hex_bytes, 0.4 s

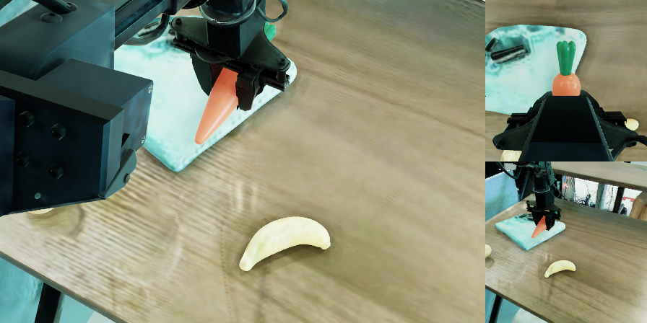R -10 520 420, 1 100 1, 88 -1 -48, 25. Camera 575, 0 83 55, 100 0 0

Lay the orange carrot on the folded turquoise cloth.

86A57986E8038007FAFFF
